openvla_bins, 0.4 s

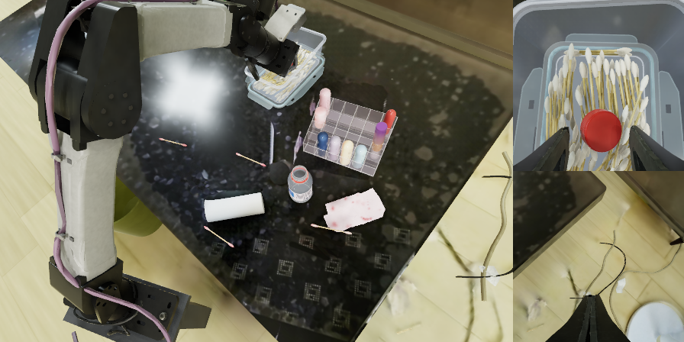R 459 -36 332, 30 -20 93, 93 -15 -33, 0. L 64 -247 689, 48 -6 87, 77 50 -39, 42. Camera 554, -15 -45 -88

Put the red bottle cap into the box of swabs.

128 128 128 128 128 128 0 113 114 81 127 127 129 115
